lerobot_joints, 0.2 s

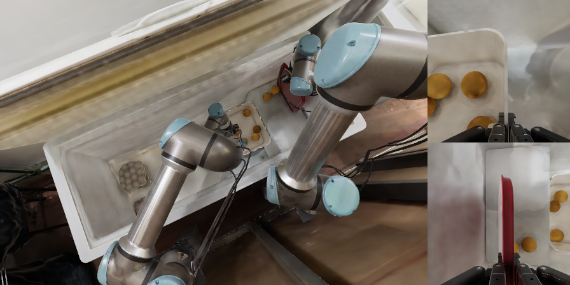R joints 54 -56 124 -163 -98 -36, 455 -528 537, -1 -16 -99, 6 99 -16, 12. L joints 39 -6 77 -158 -111 -47, 408 -200 219, -31 -16 -94, 7 98 -19, 6. Camera 201 27 1551, 16 -9 -98, -48 -88 0
{"right_j1.pos": 53.9, "right_j2.pos": -56.2, "right_j3.pos": 124.3, "right_j4.pos": -163.2, "right_j5.pos": -97.6, "right_j6.pos": -35.6, "right_grip.pos": 14, "left_j1.pos": 38.9, "left_j2.pos": -5.9, "left_j3.pos": 76.9, "left_j4.pos": -157.7, "left_j5.pos": -110.7, "left_j6.pos": -47.1, "left_grip.pos": 7}

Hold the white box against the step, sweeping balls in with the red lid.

{"right_j1.pos": 55.3, "right_j2.pos": -57.0, "right_j3.pos": 125.2, "right_j4.pos": -162.0, "right_j5.pos": -96.0, "right_j6.pos": -34.1, "right_grip.pos": 0, "left_j1.pos": 39.9, "left_j2.pos": -5.1, "left_j3.pos": 75.1, "left_j4.pos": -157.6, "left_j5.pos": -109.6, "left_j6.pos": -46.1, "left_grip.pos": 0}
